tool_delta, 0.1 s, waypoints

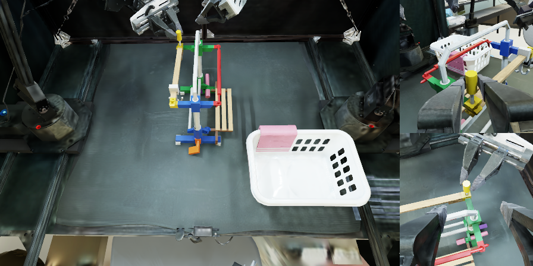R 0 358 545, -77 61 20, 26 0 97, 59. L -71 432 561, 67 0 -74, -74 3 -67, 12. Camera 674, -2 87 50, 100 2 0

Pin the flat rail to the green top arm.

R500500500500500500501 L501502498500500500488
